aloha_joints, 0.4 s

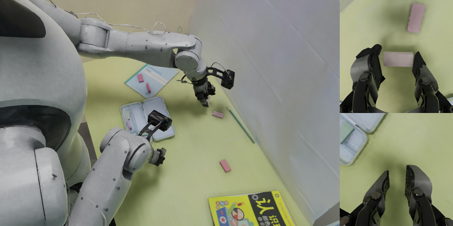R joints -98 -68 54 -130 -86 8 77, 258 -61 86, 39 27 -88, 57 -82 0, 23. L joints 43 -79 -47 -66 59 -4 -68, 529 95 53, 30 -17 -94, -57 -82 -4, 43. Camera 149 -425 859, 23 53 -82, 92 -39 0
[0.749, -1.376, -0.827, -1.145, 1.032, -0.066, -1.194, 0.35, -1.707, -1.192, 0.951, -2.274, -1.500, 0.136, 1.344, 0.19]

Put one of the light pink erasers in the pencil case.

[0.785, -1.349, -0.821, -1.221, 1.030, -0.009, -1.212, 0.24, -1.710, -1.194, 0.954, -2.276, -1.499, 0.137, 1.347, 0.18]
